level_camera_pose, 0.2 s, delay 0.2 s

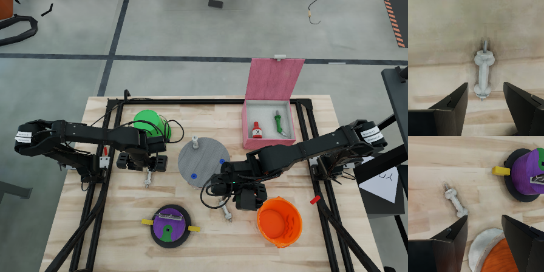R 71 763 136, -38 87 -30, -92 -37 9, 35. L -250 860 265, -2 99 -14, 100 0 -9, 37. Camera 919, -2 90 44, 100 2 0
R518691284462587470408463509035 L438715316498599486600500491037

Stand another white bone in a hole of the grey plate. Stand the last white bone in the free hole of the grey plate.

R517695282471592475405469496036 L438715316498599486600500491036
